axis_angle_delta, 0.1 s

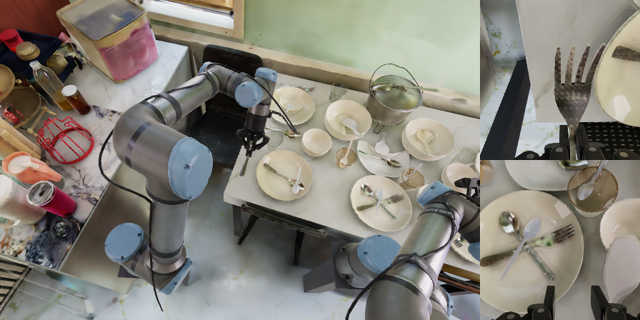R 162 -607 166, 35 10 -93, 0 -99 -10, 37. L 377 17 126, -47 13 -87, -27 -96 0, 10. Camera -177 30 1049, 49 2 -87, 5 -100 0

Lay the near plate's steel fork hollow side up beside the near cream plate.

right position: -6.3 -2.4 -2.1; rotation: -0.25 0.34 -0.91 12.8; gripper: 3.6
left position: 0.0 0.0 0.0; gripper: 0.0
